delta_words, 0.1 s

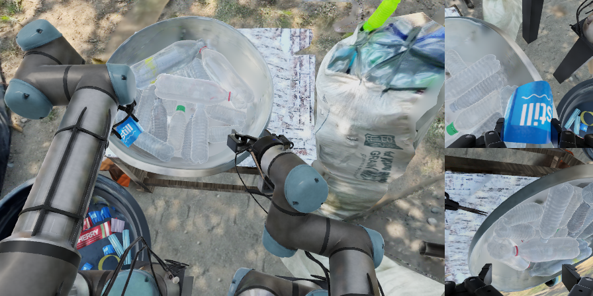R 43 756 348, -29 66 69, -95 -30 -12, 87. L -288 756 372, 29 94 -20, -63 3 -78, 57. Camera 1498, -3 93 38, 100 4 0

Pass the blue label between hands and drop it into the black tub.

R right 25 down 18 away 1 tipnear 8 cw 17 tipleft 6 open 1 L left 104 down 23 near 55 tipaway 1 ccw 3 tipleft 2 close 39
